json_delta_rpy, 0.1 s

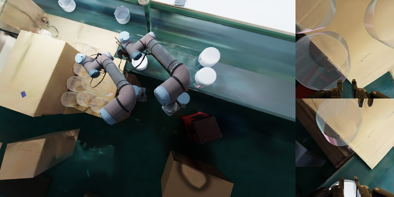R 288 335 223, -12 18 -98, 79 61 2, 20. L 202 522 203, 18 -23 -96, 75 66 -2, 20. Camera -112 -1 1208, 6 9 -99, 15 -99 -8

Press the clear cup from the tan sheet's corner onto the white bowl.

{"right": {"position": {"x": 3.2, "y": 6.5, "z": -2.0}, "rotation": {"roll": 0.2, "pitch": 0.0, "yaw": -0.1}, "grip": 0.23}, "left": {"position": {"x": -2.3, "y": 5.5, "z": -0.2}, "rotation": {"roll": -0.2, "pitch": -0.3, "yaw": -0.7}}}
